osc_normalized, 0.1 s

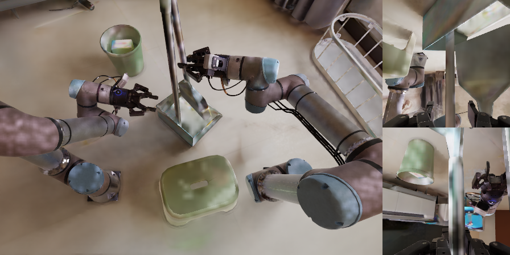R 354 34 450, 34 90 -26, -94 33 -8, 23. L 286 154 280, -10 -97 -23, 99 -11 4, 50. Camera -172 27 1083, 40 -2 -92, -3 -100 1

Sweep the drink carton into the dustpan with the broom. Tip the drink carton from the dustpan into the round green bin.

[0.000, 0.000, 0.000, 0.000, 0.000, 0.000, 0.99, -0.003, -0.002, 0.000, 0.000, 0.000, 0.000, -0.16]
